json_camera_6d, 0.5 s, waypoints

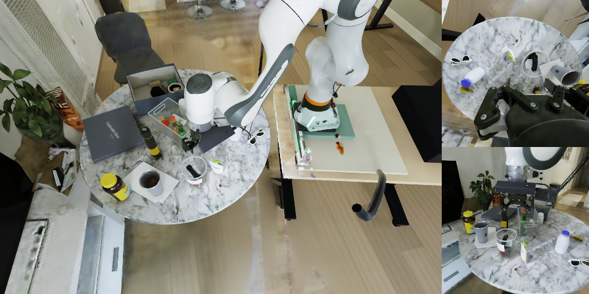R -79 -2 866, -6 49 87, -80 50 -33, 88. Camera 967, 0 -54 -84
{"arm": {"position": [-0.079, -0.002, 0.866], "rotation": [0.597, 0.718, -0.358, -0.800, 0.498, -0.335], "gripper": 0.088}}

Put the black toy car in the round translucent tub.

{"arm": {"position": [-0.075, -0.009, 0.864], "rotation": [0.598, 0.722, -0.349, -0.800, 0.504, -0.326], "gripper": 0.088}}
